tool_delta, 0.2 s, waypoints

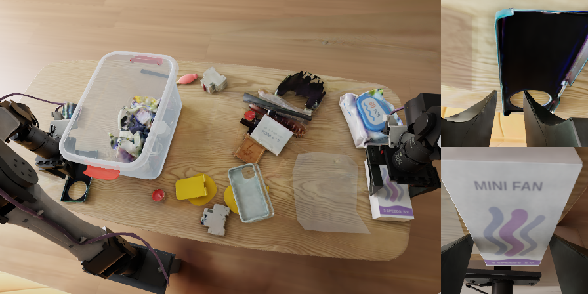R 347 680 171, -1 100 -7, 100 0 -9, 86. L -538 697 255, 3 100 -4, 100 -3 -4, 30. Camera 721, -10 91 41, 99 11 0

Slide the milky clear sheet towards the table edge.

R517490452500506485501 L521474471508507464519
